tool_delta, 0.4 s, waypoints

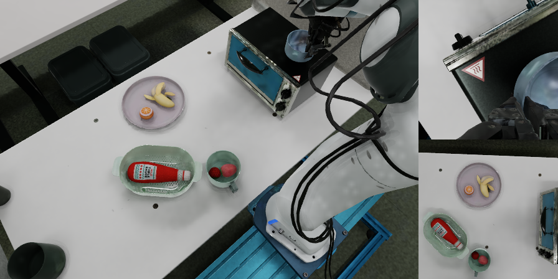R 340 735 704, -3 100 9, -17 -10 98, 5. Camera 1008, 0 89 45, 100 0 0

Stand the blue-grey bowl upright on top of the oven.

R493505516500497500495
